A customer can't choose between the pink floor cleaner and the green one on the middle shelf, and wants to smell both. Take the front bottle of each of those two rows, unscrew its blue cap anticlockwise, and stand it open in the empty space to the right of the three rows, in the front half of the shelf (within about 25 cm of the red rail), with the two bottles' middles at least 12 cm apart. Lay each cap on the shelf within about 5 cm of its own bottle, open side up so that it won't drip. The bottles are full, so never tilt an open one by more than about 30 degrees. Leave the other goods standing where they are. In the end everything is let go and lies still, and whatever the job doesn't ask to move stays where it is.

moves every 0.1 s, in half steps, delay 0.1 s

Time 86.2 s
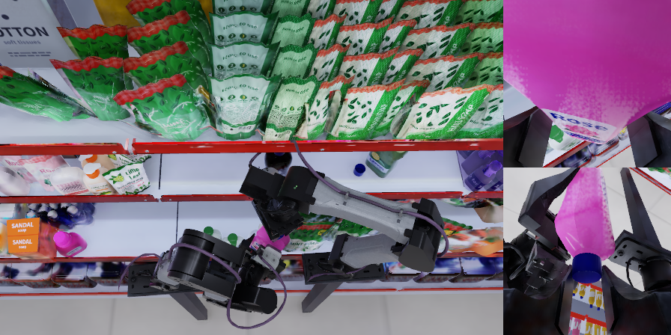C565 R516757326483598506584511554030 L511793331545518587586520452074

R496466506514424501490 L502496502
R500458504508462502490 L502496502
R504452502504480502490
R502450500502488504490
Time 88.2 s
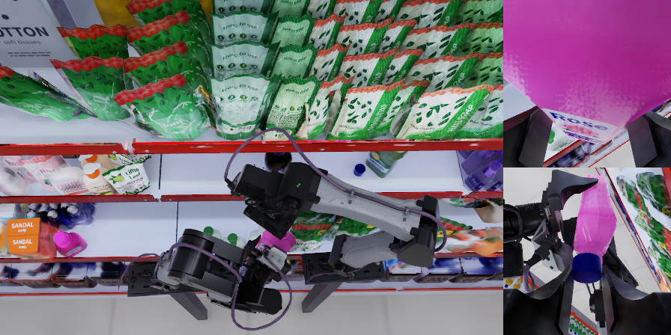C565 R515747326479597507555506583030 L515793329547520586585518450074

R512498495498496494490 L494522502497502512490
R512498495498496494490 L494520502497502512490
R510498495498496496490 L494520502497502512490
R506498496 L496520502498502510490
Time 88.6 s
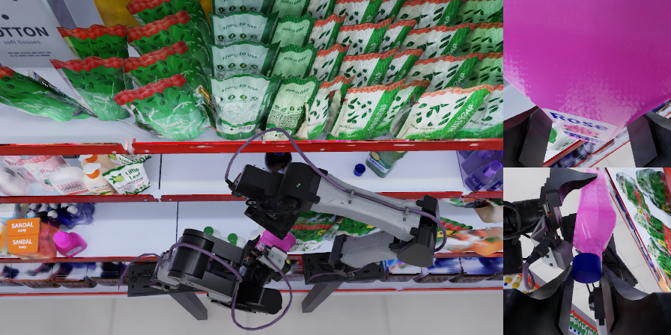C565 R516748326480598506555505584030 L515793329546520586585519450074

L496520502498502510490
L496518502498502508490
L496518500498502508490
L496518500498502508490
L496518502498502508490
L496518502498502508490
L496518502498502508490
L496518502498502508490
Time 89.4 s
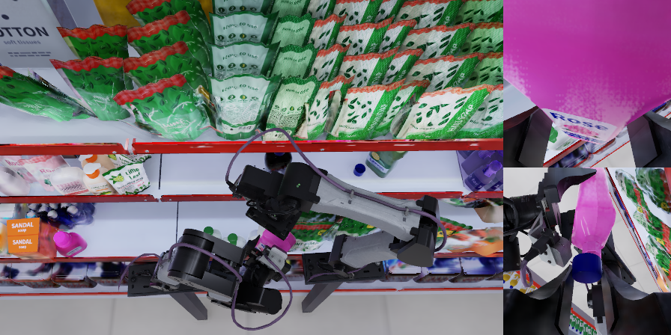C565 R517748326482598506554505584030 L515793329546521586584519450074

L496518502498502508490
L496518502498502508490
L496516500498502508490
L498512500500502506490
L498508500
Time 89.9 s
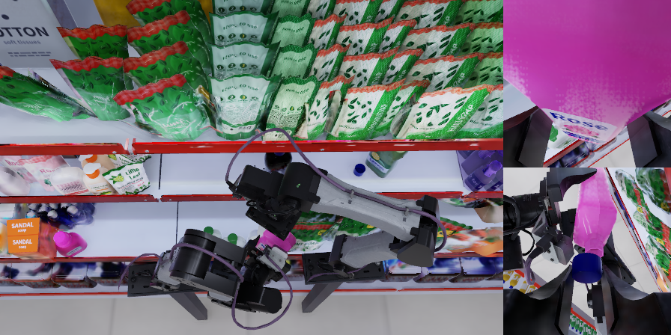C565 R517747326481598506554505584030 L515795330547522586584520449074

L496506500
L498504500
L498504500
L498504500
L498504500
L498504500
L498504500
L498504500
L498504500
hold
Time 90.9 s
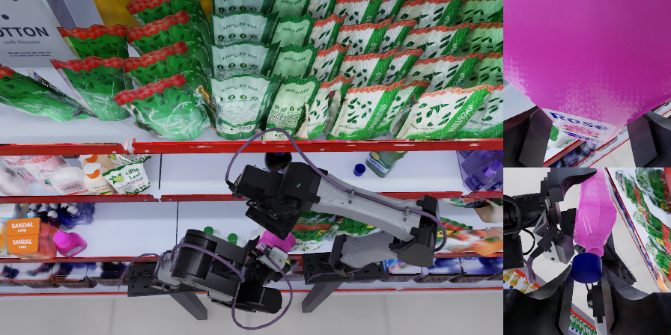C565 R517747326481598506554505584030 L515795330547523586583521449074

hold
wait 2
R505476520510498506490 L500498502
R510454539521496511490 L500494504504498500490
R514440551527496515490 L500492504
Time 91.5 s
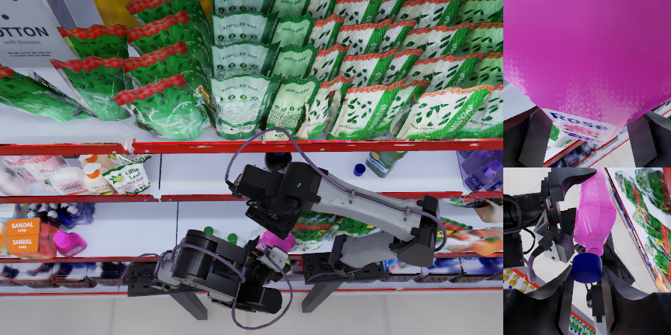C565 R516745327478597507551505586030 L514796330547523585583522449074

R503428560533498524490 L511460513507492488490
R491424564537498530490 L521426521509484476490
R481416563538498536490 L534400534508480468490
R477408563540498538490 L546380540506480460490
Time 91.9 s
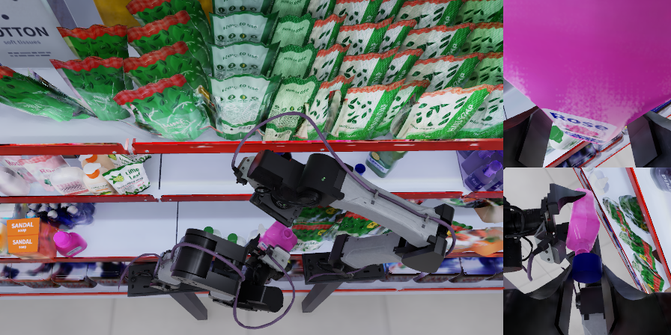C565 R516733333465592520549500587030 L516792332544520587584523452073

R465404556538496546490 L562372545504484458490
R455402550533494552490 L570372546502488460490
R454406546531496556490 L584372552502492460490
R450406544531496560490 L595370557502494456490
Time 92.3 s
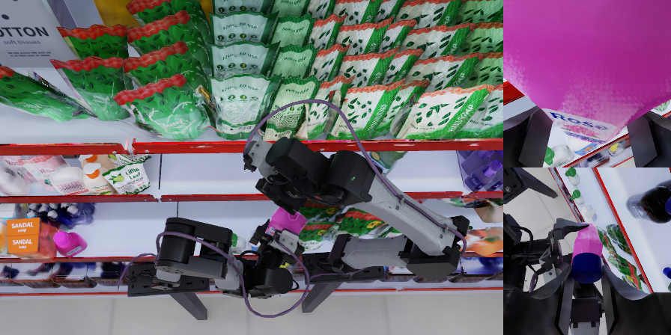C565 R514721339448580531548497588030 L524777340537512592592513462073

R452416536527496557490 L595390557502500460490
R454428530525496553490 L591408555502504464490
R457442526522496549490 L590428552502508468490
R461462522516496537490 L573452532501512476490
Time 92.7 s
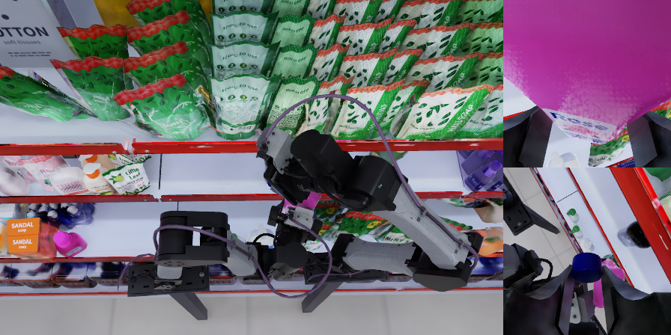C565 R512712342434565538548498588030 L533766350530507595595502469073

R461460522514498537490 L572464538501514478490
R463454520514498541490 L574464546503514478490
R465448520514500545490 L585460564503512476490
R469452516514500541490 L576456548503512474490
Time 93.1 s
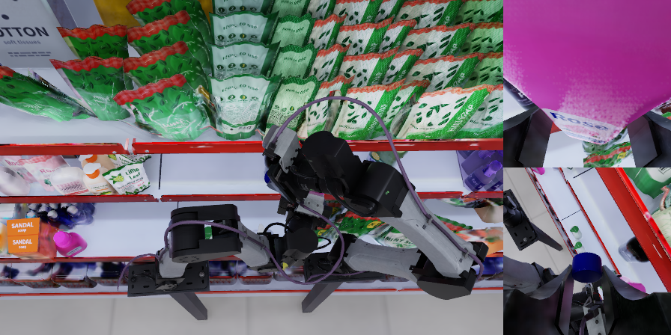C565 R511710343426555540548500588030 L539766358527507596596502473073

R469448514514498543490 L574458548503516478490
R469448514514498545490 L573462554503516482490
R471446515514500549490 L579468568503516484490
R471448513512498543490 L567470555503516486490
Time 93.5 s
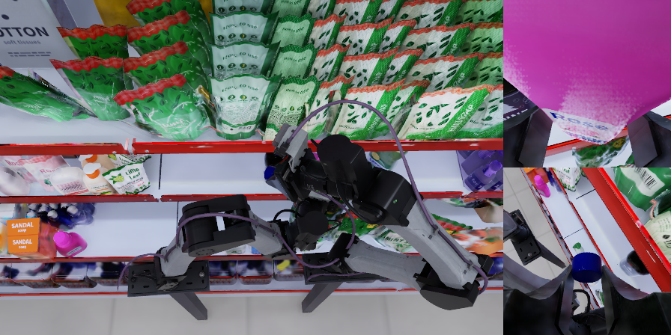C565 R510706343420543542548503588030 L545765368525506597597500475073

R473444511514498543490 L565472553503518488490
R475440511516496545490 L571472556503520488490
R478446509518496547490 L583468568505520488490
R480448509516496541490 L571464556505520486490
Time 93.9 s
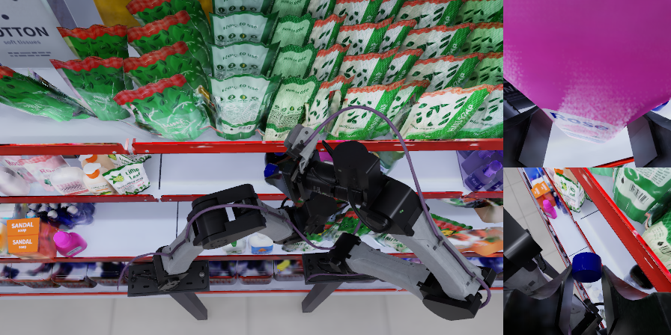C565 R510703343414527544547506588030 L551768380523508597597502477073

R482442505520496543490 L567466555505520486490
R484438503522494545490 L567468557503520484490
R488442501522494547490 L575468568503520482490
R492436498525492551490 L572480574499518480490
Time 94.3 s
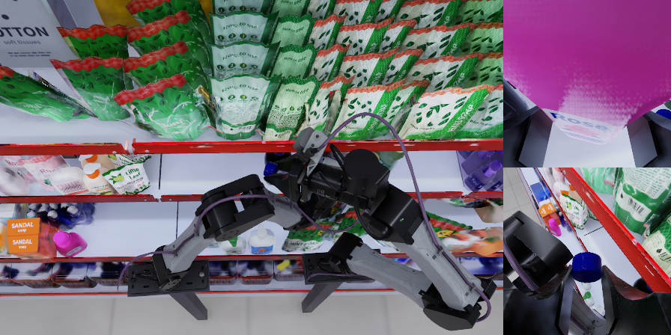C565 R510700343411513544545508589030 L555771390523510597597505477073

R492432494529490556490 L566490573495516478490
R492436492528490549490 L561486553497516476490
R497432486533490552490 L552478533497516474490
R503428480537488554490 L549468518497516470490
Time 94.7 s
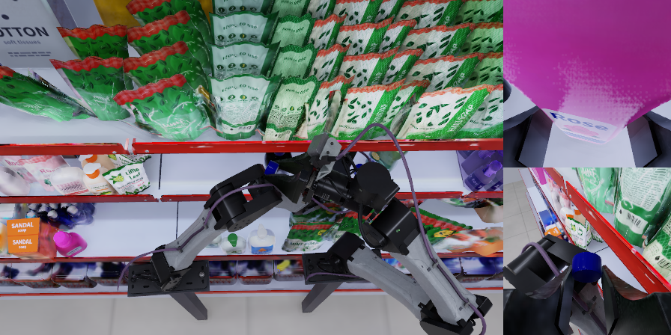C565 R509698342409496542542508590030 L557777400521514597597506478073

R511432477541488556490 L544474508497516474490
R517430471545488558490 L536494502495514482490
R520430461551486557490 L526514495492514492490
R526432453553486557490 L518534491490514500490
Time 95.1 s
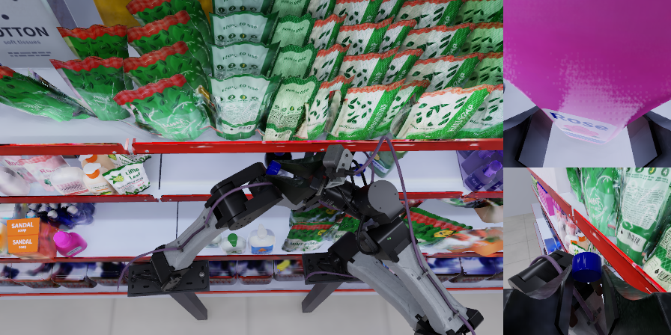C565 R510695341412472537538504593030 L558778400522517596597503477073

R533436450555488553490 L518534491490514500514
R537442444558488551490 L520534491490514500514
R532466458544492540490 L518532491490514500513
R525492473533496528490 L518532491492514500500
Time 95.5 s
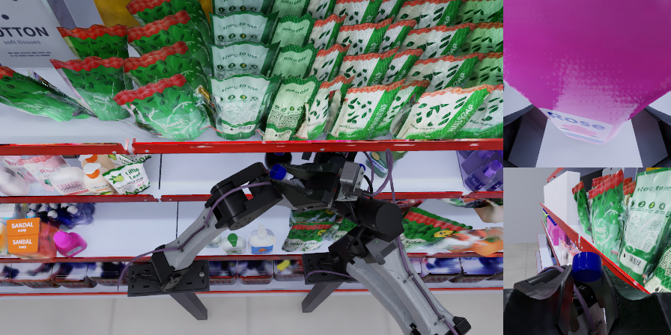C565 R513692338418449526534493594030 L558778401522517596597502478086

R521490481521500519490 L511524477492510498500
R517484485513502515490 L504514462494506494500
R515480485511500513490 L495514436492508494500
R512484491507502512490 L490514411490510494500
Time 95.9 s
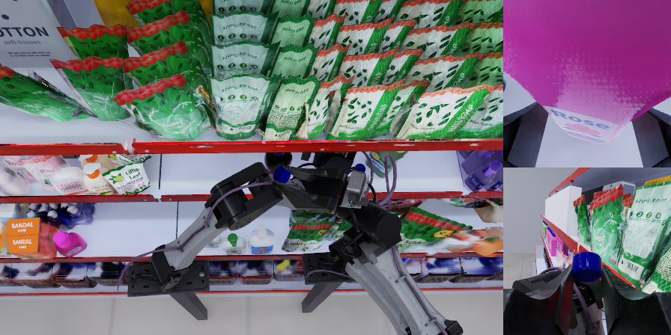C565 R515692336421442522535489593030 L555781399519518597598503480086

R512486493507502510490 L502498422492512492500
R510488495507502510490 L504472424491514482500
R512488497505502510490 L496464424487514475500
R510488495505502510490 L482470411483514473500
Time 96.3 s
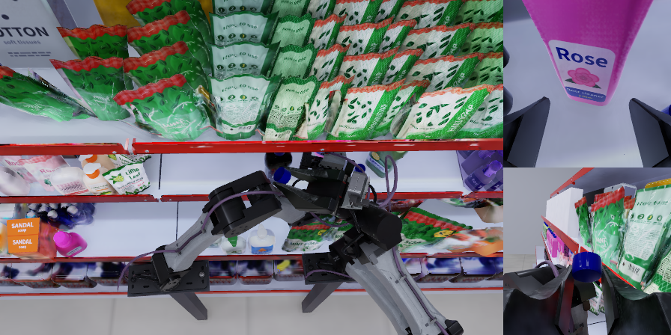C565 R515692336422442521534488593030 L554781389521520596598501478086

R510488495505502510490 L492480422485514479500
R510490495505502510490 L488486419483516477500
R512490497505504510490 L478490419481516477500
R512490497505504510490 L464488410479518475500
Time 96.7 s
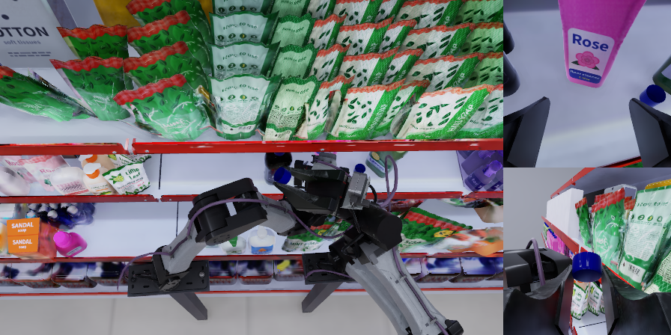C565 R515692336422442521534488593030 L550775379526520595596488476086

R512490499505504510490 L480486427483518477500
R510490498506502508490 L484488423481522479500
R510490498506502508490 L482494417479528481500
R508492496506502508490 L475496403477534483500
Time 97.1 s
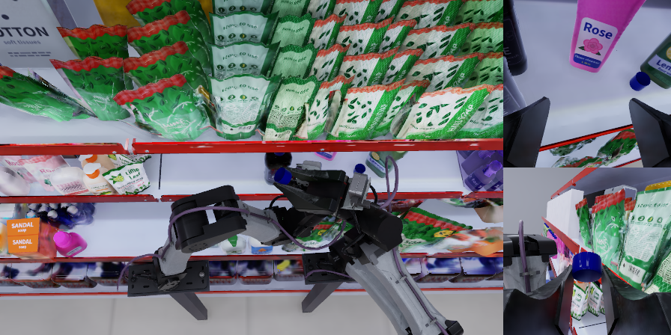C565 R515691335422441521534488593030 L545770369531521593594476474086

R508492496506502508490 L486498417479532485500
R508492498506502508490 L484494421481534487500
R508492498504502508490 L474498419480536491500
R508492498506502508490 L460494410478540495500
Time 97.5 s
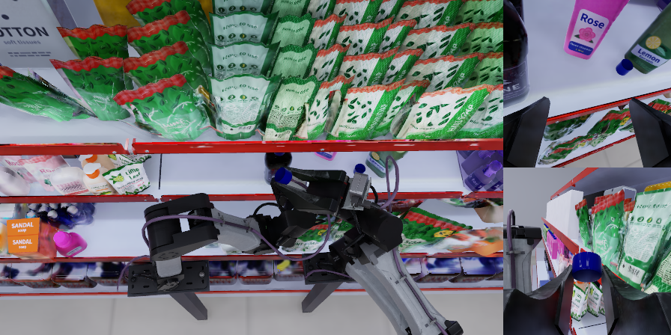C565 R515691335422441521534488593030 L538765359541522588588466467086

R508494498506502508490 L476498425480534495500
R508494500506502508490 L477492429482534497500
R508494498504502508490 L471498429484536501500
R506494498504502508490 L460494422484538503500
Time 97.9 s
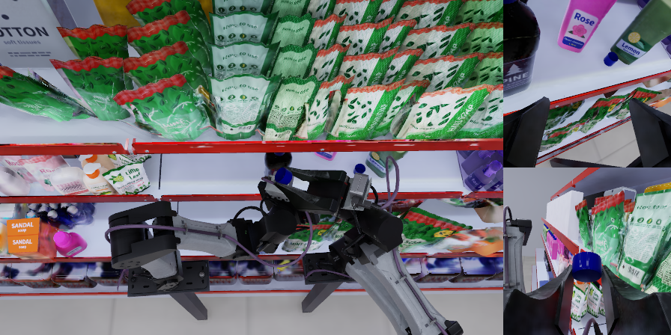C565 R515691335422441521534488593030 L534758353549521584583459462086

R506496500504502506490 L460480422484538501500
R508496502504502506490 L460482422484538503500
R508496502504504508490 L460492422486540507500
R508496500504502506490 L462496426486538507500
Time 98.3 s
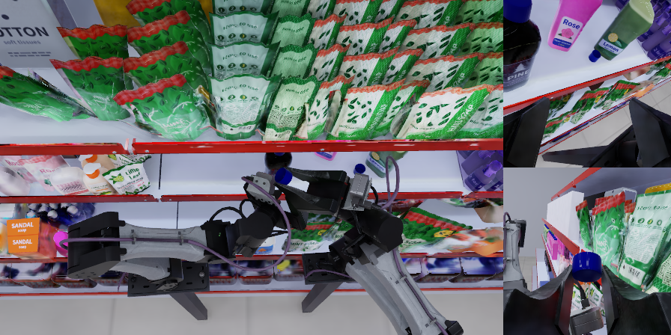C565 R515691335422440521534488593030 L525744345560517578574452454086

R506496498504502506490 L467494430488538505500
R506496500504502506490 L471486433488536505500
R506496498504502506490 L485496441488532505500
R508496500504502506490 L485482439486532501500
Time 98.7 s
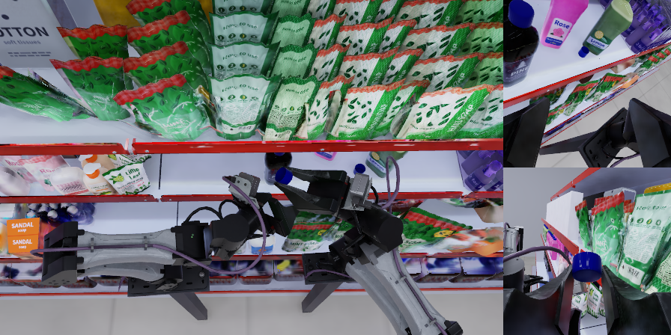C565 R515691335422440521534488593030 L519738340566516573570450449086

R508496500504502506490 L481470435484534497500
R506496500504502506490 L473454429482534491500
R506496498504502506490 L481462437484532491500
R506496498504502506490 L483468439480530491487
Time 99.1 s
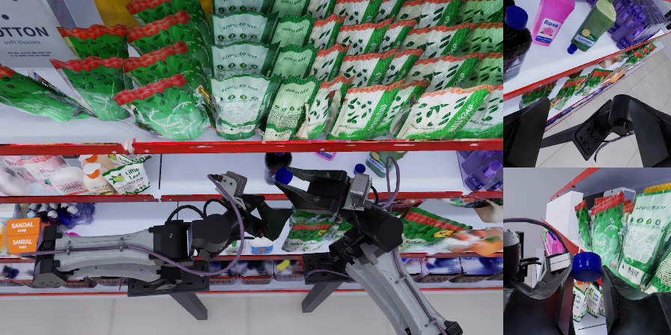C565 R515691335422440521534488593030 L514728335572514568563444446086

R506496500504502506490 L481466441476528491488
R506496500504502506490 L477456435473530487492
R506496500504502506490 L483464441477528489500
R506496500504502506490 L490460455474520491500
